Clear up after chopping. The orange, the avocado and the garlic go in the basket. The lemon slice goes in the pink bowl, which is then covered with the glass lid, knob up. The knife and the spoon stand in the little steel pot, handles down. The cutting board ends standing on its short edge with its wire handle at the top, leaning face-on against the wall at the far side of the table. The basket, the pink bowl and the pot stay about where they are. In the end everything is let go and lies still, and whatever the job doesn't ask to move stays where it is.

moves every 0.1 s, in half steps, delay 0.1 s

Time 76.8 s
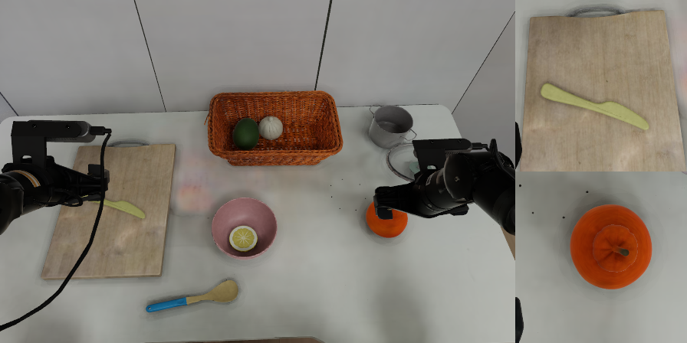C557 R571651331499595531600500504100 L425628335501575566600501498097

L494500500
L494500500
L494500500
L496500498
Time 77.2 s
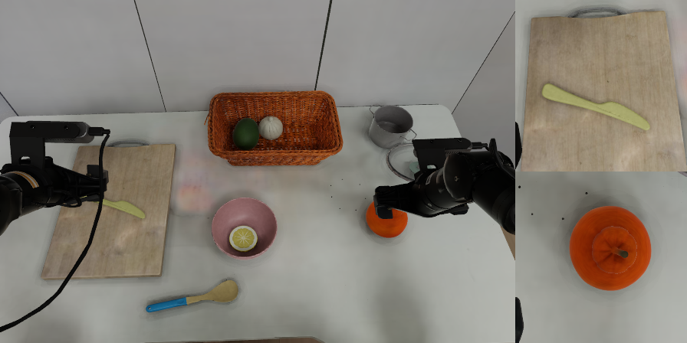C557 R571651331499595531600500503100 L424628335500575566600501499097

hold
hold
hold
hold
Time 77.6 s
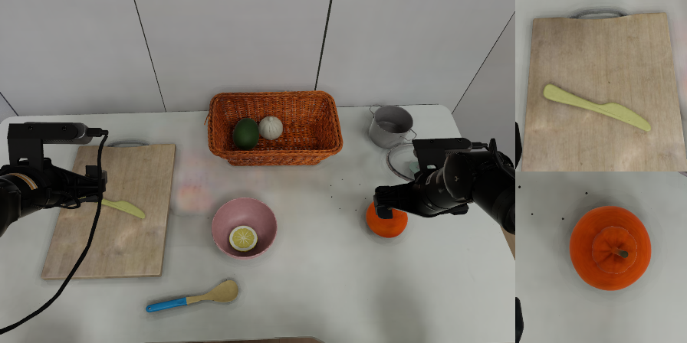C557 R571651331499595531600500503100 L424628334500575567600501499097

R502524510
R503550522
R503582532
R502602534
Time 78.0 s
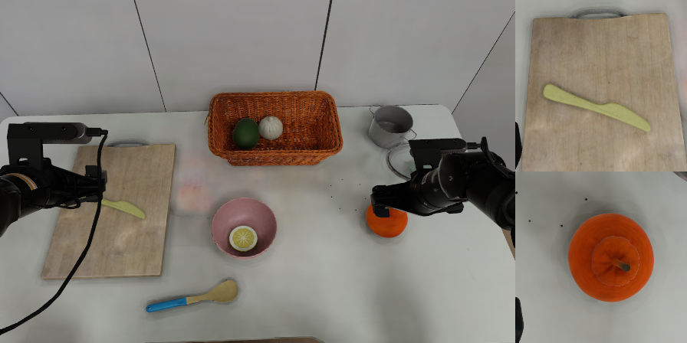C557 R570657335499595532600500504100 L424628334500574567600500499097

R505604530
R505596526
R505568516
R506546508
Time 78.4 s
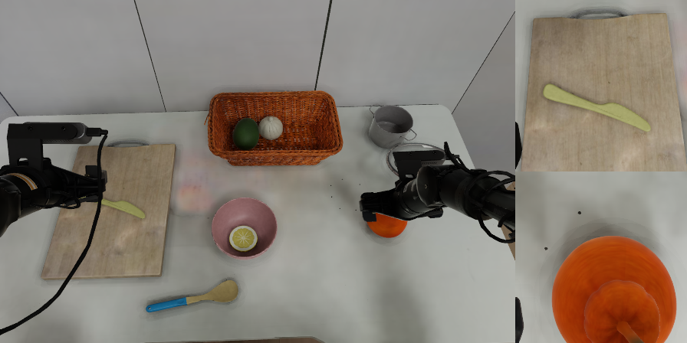C557 R570673340498595531600500504100 L424628334500574567600500499097

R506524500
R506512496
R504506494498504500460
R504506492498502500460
